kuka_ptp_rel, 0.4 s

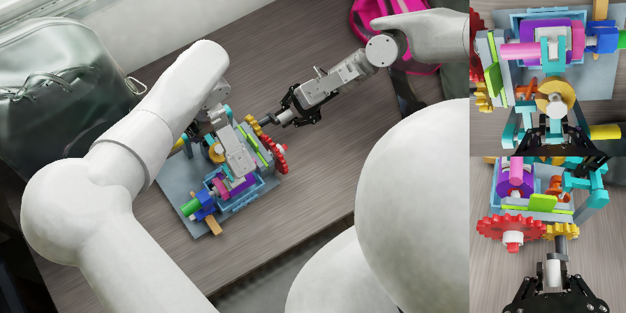R joints 67 50 -116 -78 35 -21 26, 400 -136 90, 13 72 -68, 97 6 25, 22. L joints -83 8 118 -66 9 -27 -57, 438 29 121, 0 0 -100, -5 100 0, 20. Camera 52 198 1220, 27 -16 -95, -51 -86 0

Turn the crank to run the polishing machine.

R: PTP_REL {A1 -1.02, A2 -0.14, A3 -0.32, A4 0.26, A5 -0.70, A6 -0.54, A7 -1.15}
R: GRIP(21.4)
L: PTP_REL {A1 0.06, A2 -0.25, A3 -0.04, A4 0.35, A5 -0.06, A6 -0.10, A7 -0.04}
L: GRIP(19.5)
